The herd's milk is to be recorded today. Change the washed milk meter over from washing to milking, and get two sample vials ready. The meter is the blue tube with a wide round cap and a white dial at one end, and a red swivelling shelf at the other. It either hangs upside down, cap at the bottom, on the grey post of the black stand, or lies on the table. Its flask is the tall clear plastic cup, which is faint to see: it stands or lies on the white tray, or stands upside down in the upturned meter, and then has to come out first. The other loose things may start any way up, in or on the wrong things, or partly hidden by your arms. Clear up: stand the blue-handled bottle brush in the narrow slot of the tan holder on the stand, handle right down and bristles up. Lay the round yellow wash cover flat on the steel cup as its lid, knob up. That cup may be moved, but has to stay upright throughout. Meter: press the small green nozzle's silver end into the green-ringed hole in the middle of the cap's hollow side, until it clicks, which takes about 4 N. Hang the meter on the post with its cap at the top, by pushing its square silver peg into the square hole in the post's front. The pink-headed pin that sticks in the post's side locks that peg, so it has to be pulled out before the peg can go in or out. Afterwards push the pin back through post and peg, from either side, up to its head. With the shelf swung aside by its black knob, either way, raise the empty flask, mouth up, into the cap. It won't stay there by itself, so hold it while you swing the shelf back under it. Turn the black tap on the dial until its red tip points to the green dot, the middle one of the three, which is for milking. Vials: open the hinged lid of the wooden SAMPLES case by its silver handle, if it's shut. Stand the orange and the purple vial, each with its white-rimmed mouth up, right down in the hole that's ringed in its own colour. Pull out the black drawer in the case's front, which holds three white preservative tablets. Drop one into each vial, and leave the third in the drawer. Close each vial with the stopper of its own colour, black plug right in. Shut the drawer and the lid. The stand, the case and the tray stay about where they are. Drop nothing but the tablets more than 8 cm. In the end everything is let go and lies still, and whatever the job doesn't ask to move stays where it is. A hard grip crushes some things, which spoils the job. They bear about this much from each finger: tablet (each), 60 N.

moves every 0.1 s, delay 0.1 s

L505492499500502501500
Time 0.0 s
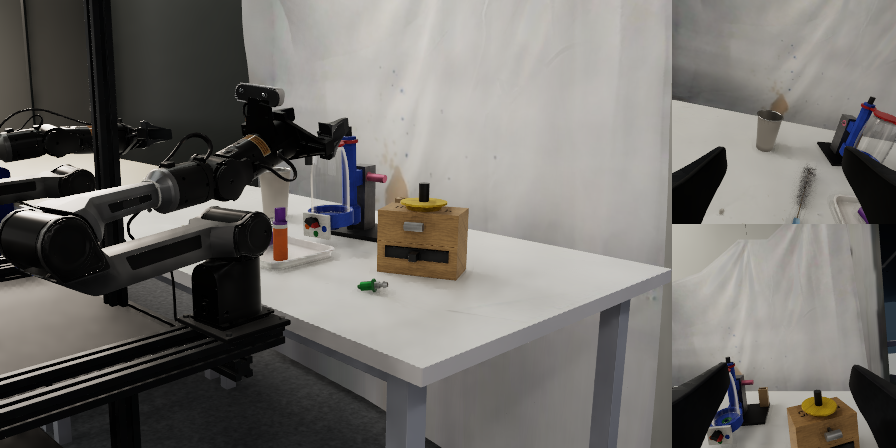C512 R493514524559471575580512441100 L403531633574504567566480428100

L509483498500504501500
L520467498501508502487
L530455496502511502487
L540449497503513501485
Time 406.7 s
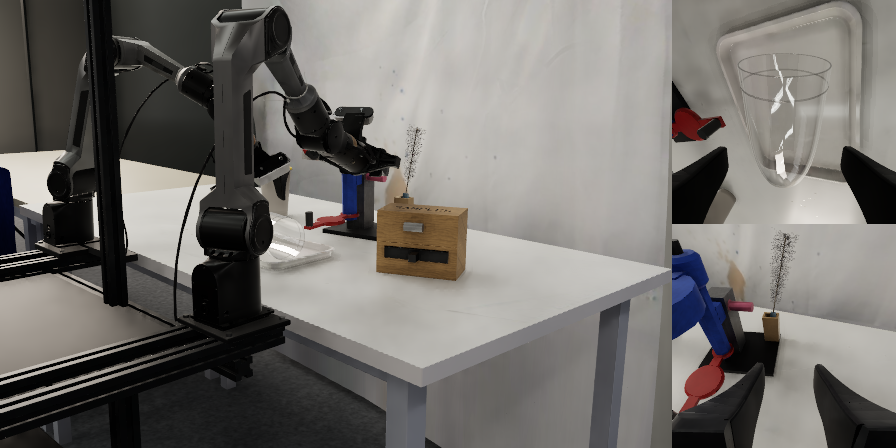C512 R521544592547537580586501449040 L463563588518591538422537450098

L502502504
L502500503
L502499503
L502499503
L502499503
L502499503
L502499503
L502499503
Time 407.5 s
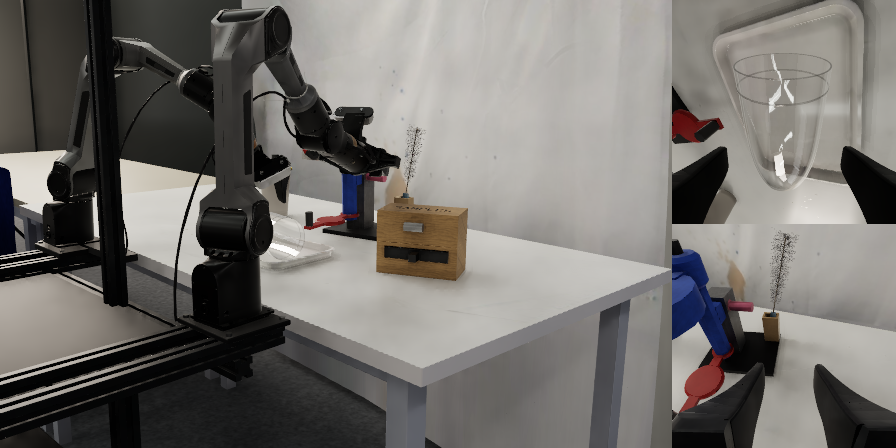C512 R521544592547537580586501449040 L463564588518591538421537451098

L501499502
hold
hold
hold
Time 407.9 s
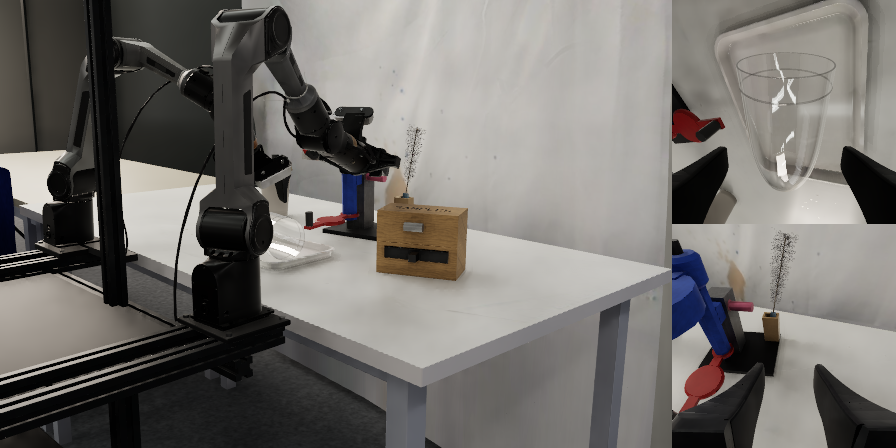C512 R521544592547537580586501449040 L464564589518591538421537450098

L500503501
L501506503
L501512505501499500500
L500519508
L499524510501498502500
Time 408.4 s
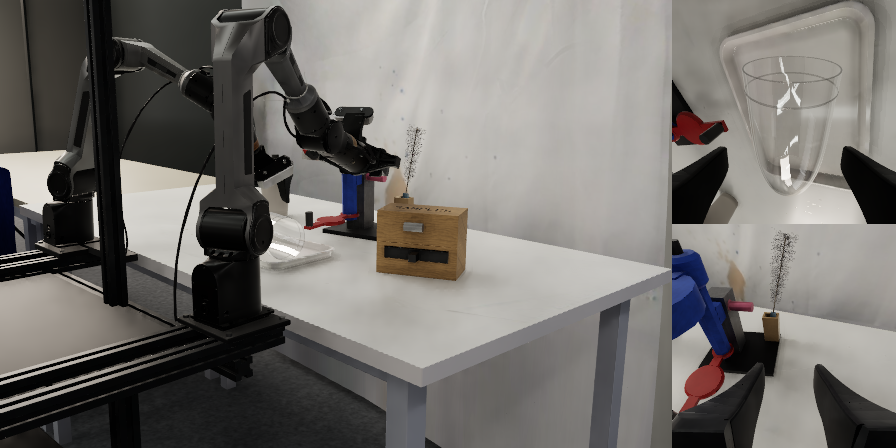C512 R521544592547537580586501449040 L465565589520590538422538450098

L498524510501498502500
L498519508
L498516506
L498515506
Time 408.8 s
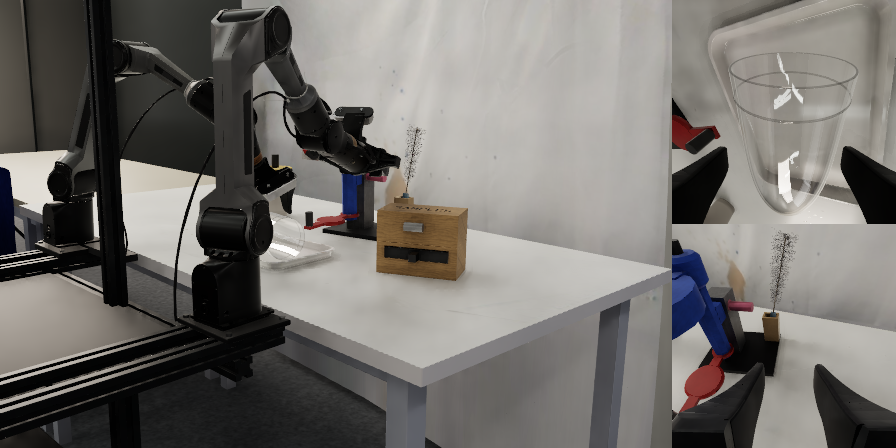C512 R521544592547537580586501449040 L466572592519590539422538450098

L497514506
L497514506
L497513505
L497513505
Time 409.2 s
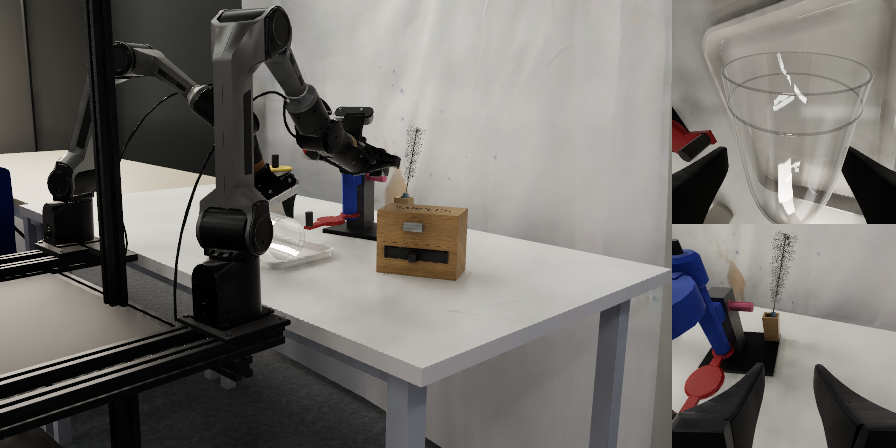C512 R521544592547537580586501449040 L467574593519590539422538450098

L496512505
L495510504
L495508503
L495506502500499502460
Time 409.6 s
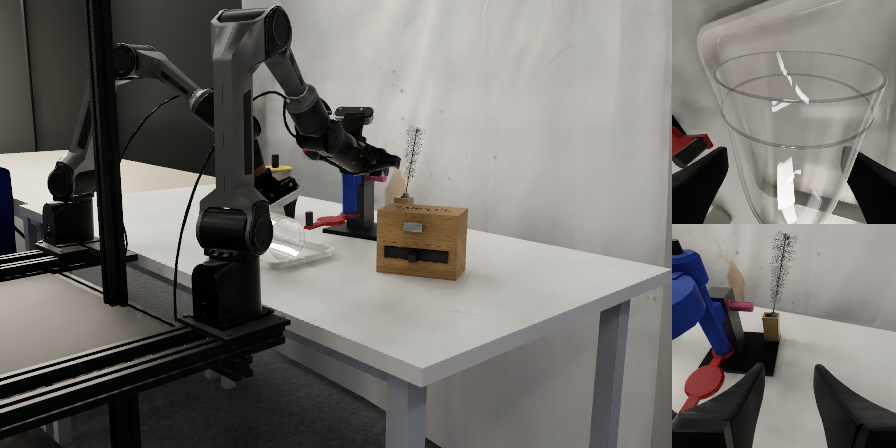C512 R521544592547537580586501449040 L467576594519590539422538450098

L494505502500499502460
L495505502500499502460
L495505502500499502460
L494505502500499502460
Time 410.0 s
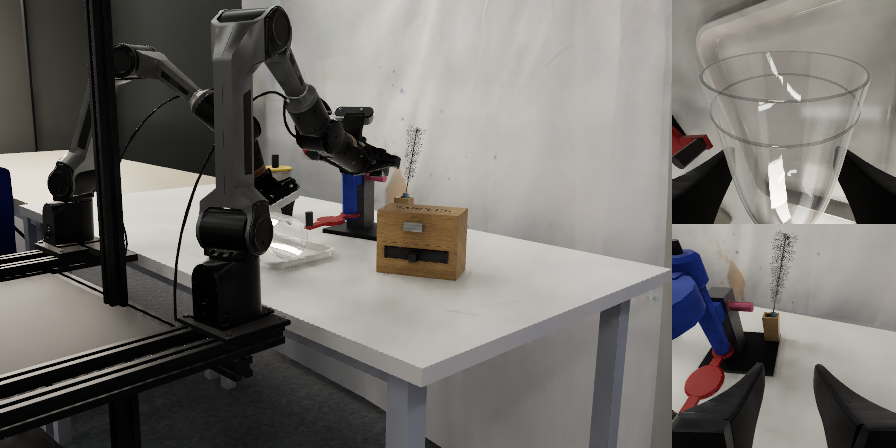C512 R521544592547537580586501449040 L467576594519590539422538450085

L494505502
L495505502
L495505502
L494505502
L494505502
L495505502
L495505502
L494505502
L494505502
L495505502
L495505502
L494505502
L494505502
L494499502
L495493502
L494481502
L495470501
L494466503497497497490
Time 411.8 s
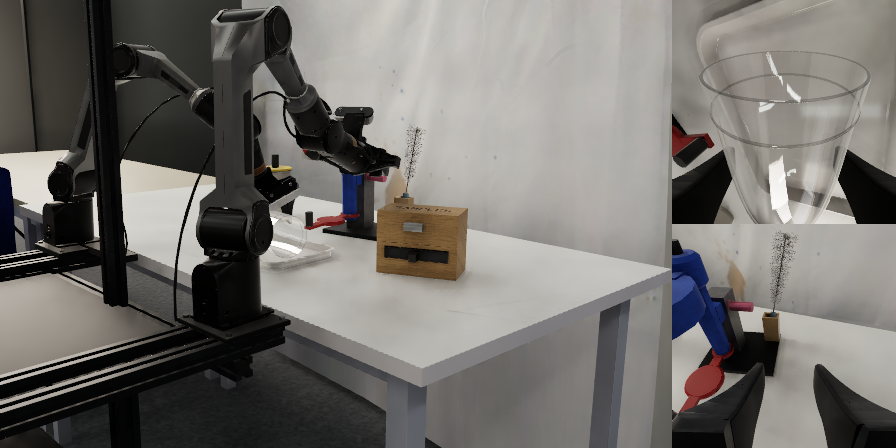C512 R521544592547537580586501449040 L467574594519590539421537451085

L492468505494497494490
L490477510491495490490
L487485514488494487490
L489491517487493484490
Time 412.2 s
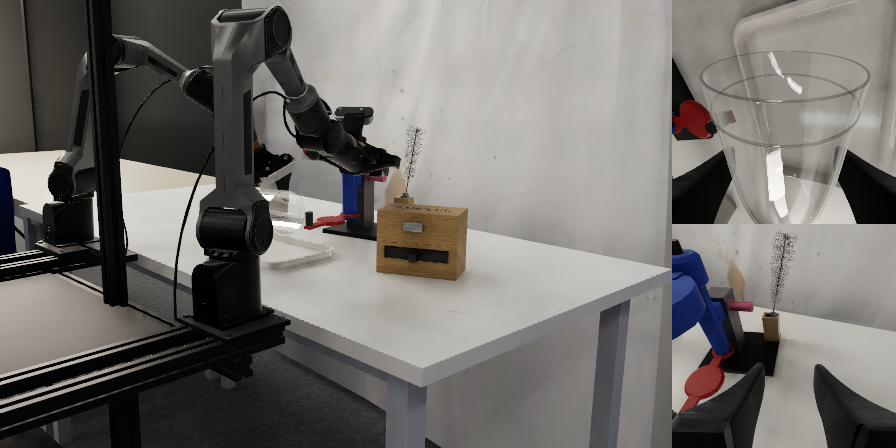C512 R521544592547537580586501449040 L465565597525591534426540446085

L492492519486492481490
L494491521487492480490
L495491522488491479490
L496490523488491479490
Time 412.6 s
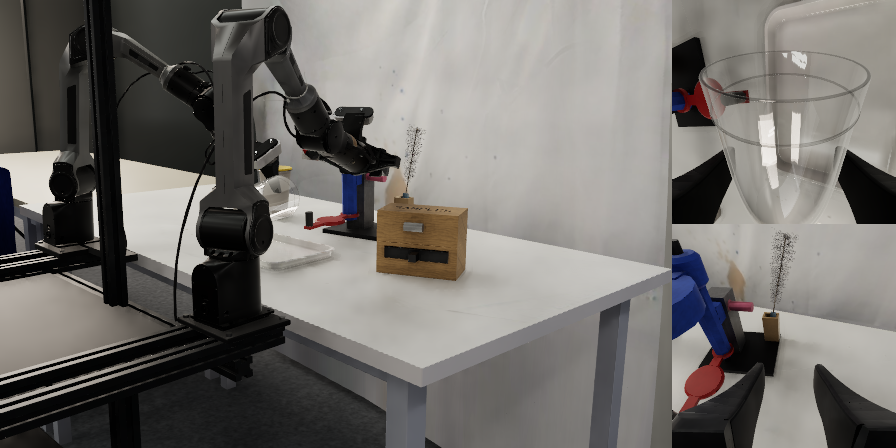C512 R521544592547537580586501449040 L463563605540588524439546435085

L497490524488490479490
R492505503500498500500 L497490525489491478490
R483510506499496500500 L497491525489490478490
R472516509499492500500 L498491522490492480490
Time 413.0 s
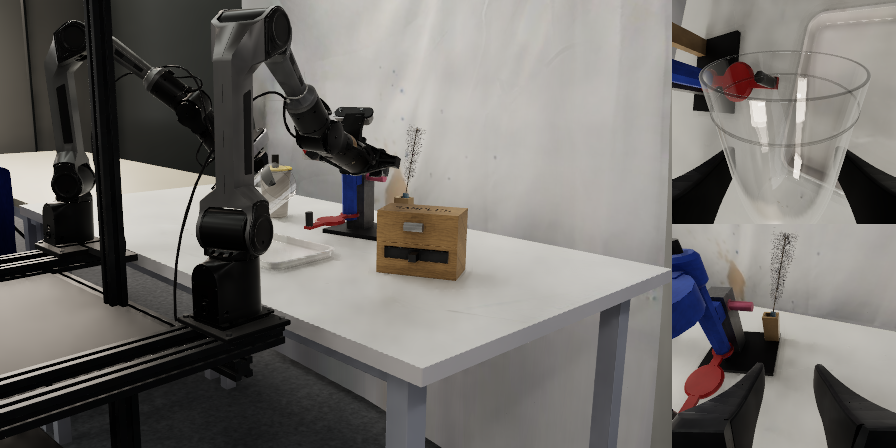C512 R520544592547537580586501449040 L461561614556580520458548423085

R463522511498490500500 L499491518490493482490
R462524511498490500500 L500491515491494484490
R460524509498489500500 L500492513491495485490
R459523508498489500500 L500493513490495486490
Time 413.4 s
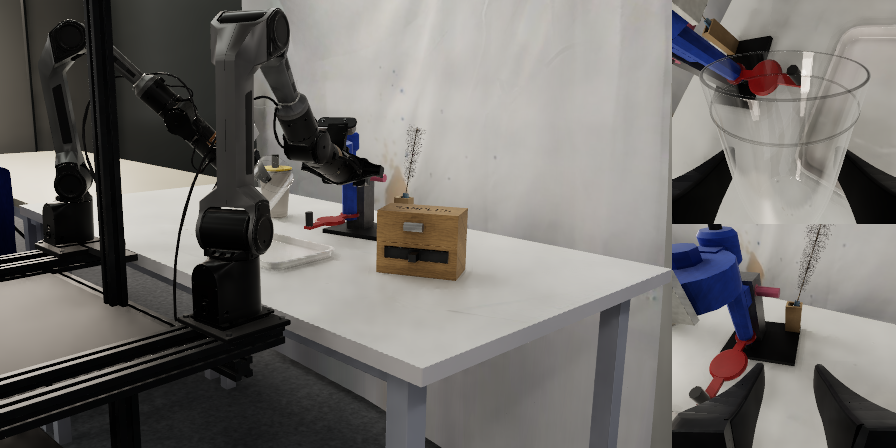C512 R510550594540538584590500457040 L460560621568571518473547416085

R458523507498488500500 L500493512489496486490
R457523505499488500500 L501493510488497486490
R457523504499488500500 L502495509487497486490
R458522503499489501500 L503497508487497487490
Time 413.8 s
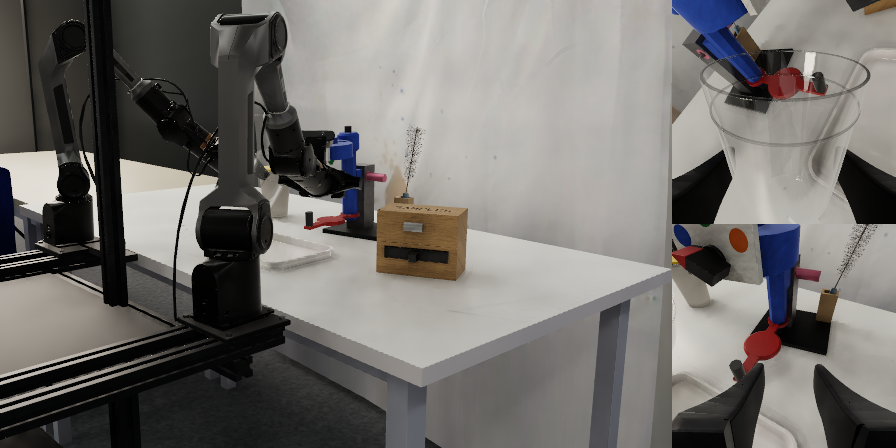C512 R497556596529539587595499469040 L460558626577562515484542411085

R464523506499490501500 L505498510485497487490
R469524509499491501500 L508498511483498485490
R480525516499494500500 L511498514481499484490
R490524521499496500500 L513497514481500483490
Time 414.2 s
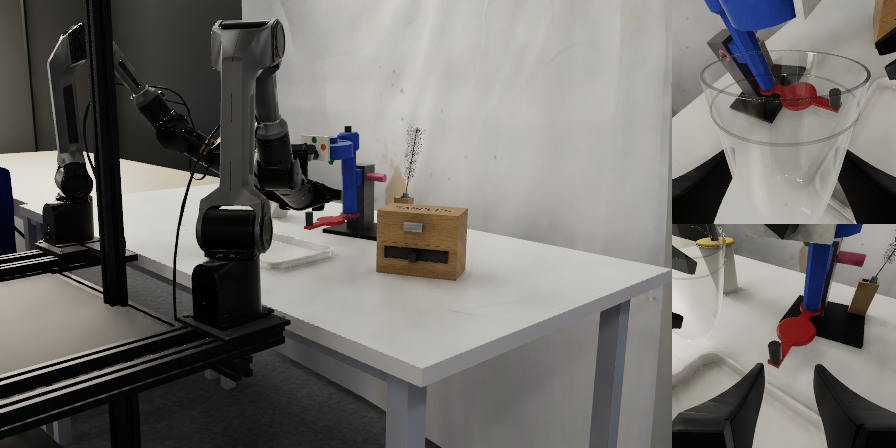C512 R486564598520541589598499479040 L462558631585552510493529405085

R496515517 L516495517481502482490
R497506510 L519492519483503480490
R496501505 L515491513488502485490
R497500504 L514495509491502487490
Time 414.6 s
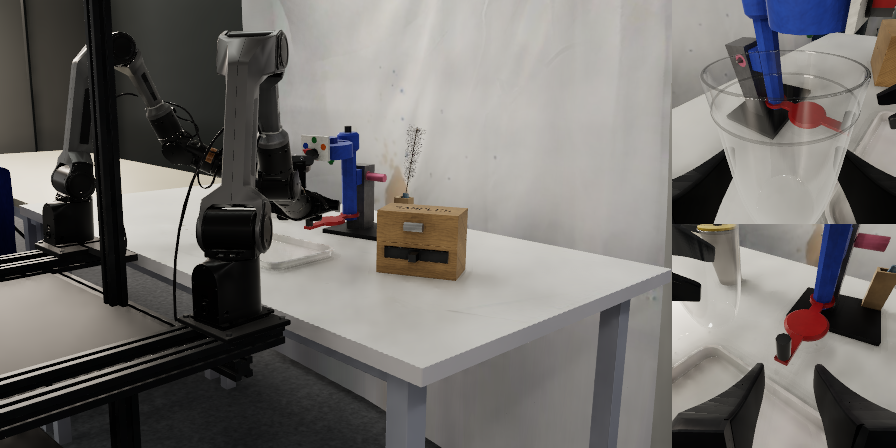C512 R485568601518542589598499481040 L467559637592538500496510401085

R497501504 L514499507492502489490
R497501504 L513499507493502490490
R496501504 L510500504496501493490
R496501503 L508500500498501495490
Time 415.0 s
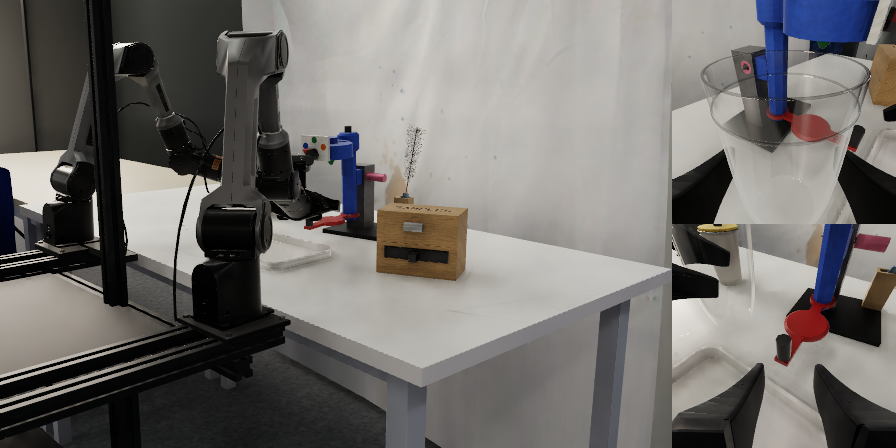C512 R485568601518541589598499481040 L470561640595530495494503400085

R497501503 L507501498499500496490
R497501503 L508501498499500496490
R497501503 L508500499499499496490
R497501503 L509500497499500496490
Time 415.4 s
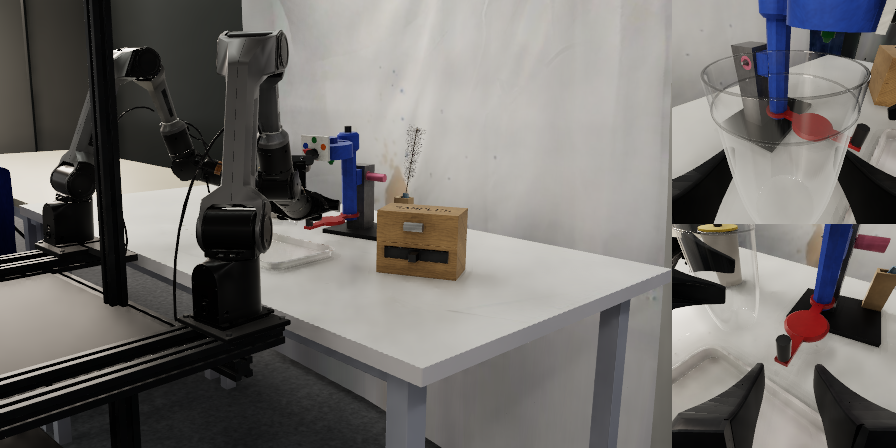C512 R485568601518541589598499481040 L472563640596529495494501400085

R497501503 L508499497499500497490
R496501503 L506496498499500497490
R496501503 L505494498500500497490
R497501503 L504494499500500497490
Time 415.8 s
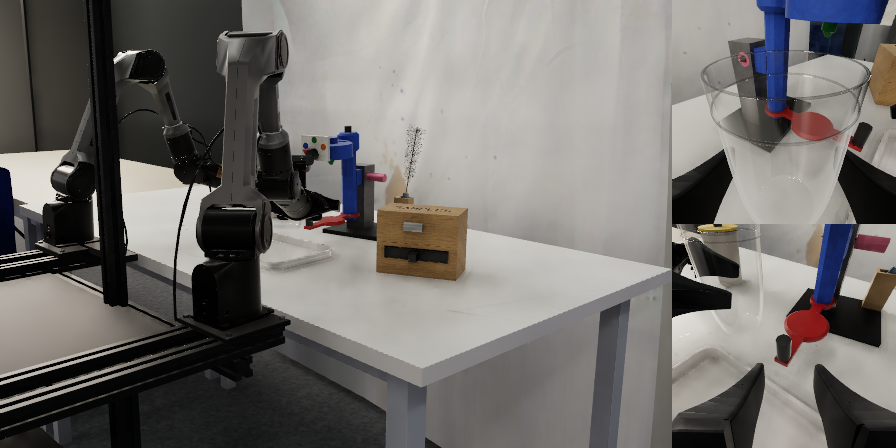C512 R485568601518541589598499481040 L473565640596528495494501400085

R497501503 L504494499499500497490
R497501503 L504494499499499497490
R497501503 L504494499499499497490
R497501503 L503494498499500497490
R496501503 L503495498
R496501503 L503495498
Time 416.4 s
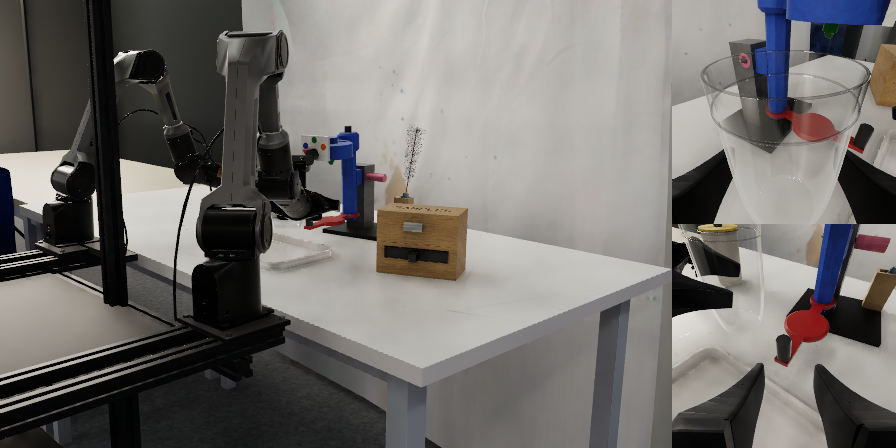C512 R485568602518541589598499481040 L473565640596528495494501400085

R497501503 L503494498
R497501503 L503494498
R498500503 L503494498
R497500503 L503494498
R498500502 L503494498
R497501502 L503494498
R498501502 L503495499
R498501502 L502496499
R497501502 L501498500
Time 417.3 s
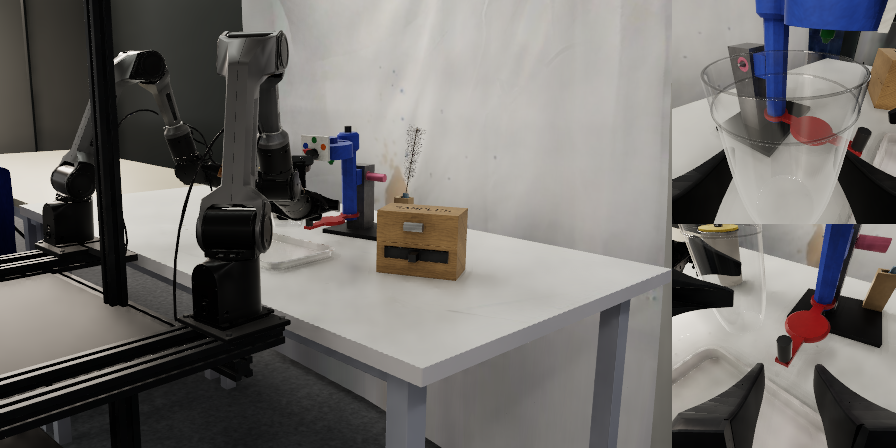C512 R485568602518541589598499481040 L474564639596526494494501400085

R497501502
R498501502
R498501505
R498502508501500500500
R497503513501501501500
R498504517
R500505519
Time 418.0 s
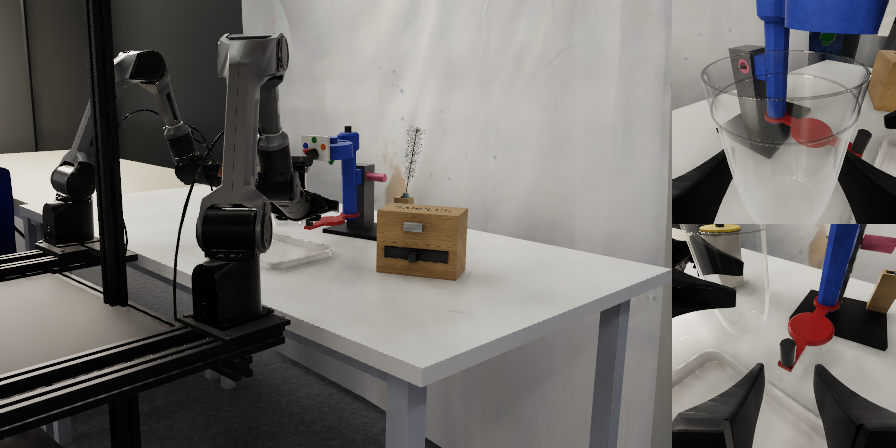C512 R485569604517540590598499481040 L474563639597526495494501400085

R501507518
R500508513
R500508510
R501507509
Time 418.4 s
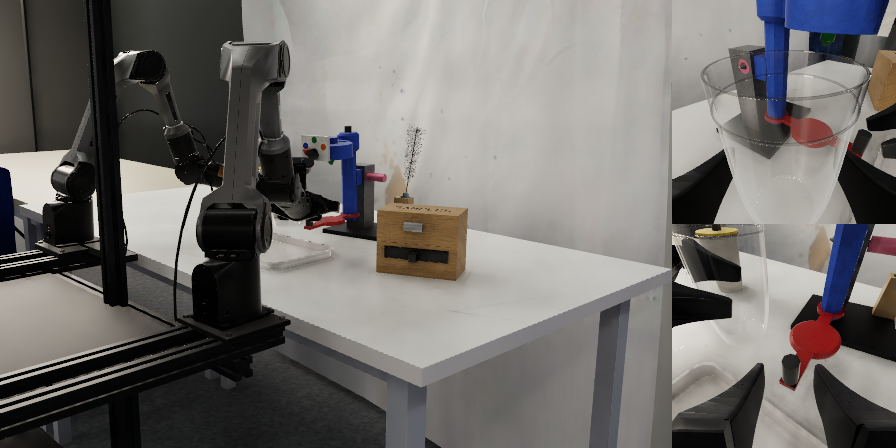C512 R485570610518539590598500481040 L474563639597526495494501400085

R501507509
R501506508
R501507508
R501507508
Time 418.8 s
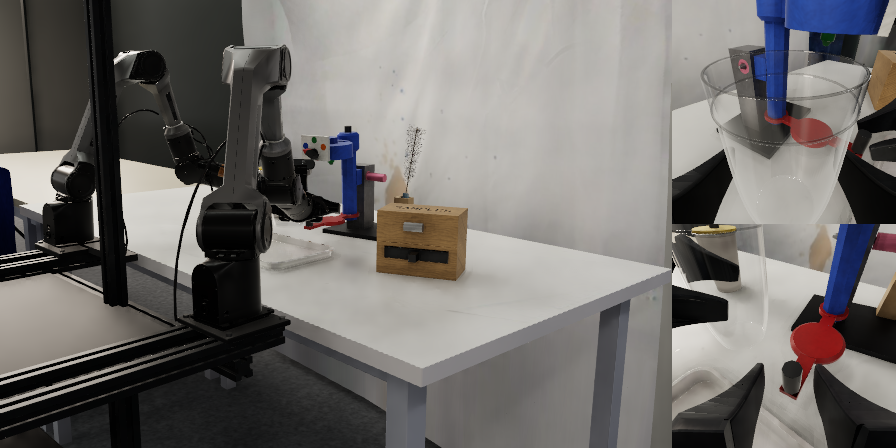C512 R485571613517540590598500481040 L474563639597526495494501400085

R500506507
R500505504
R499504502
R499504501499501500460
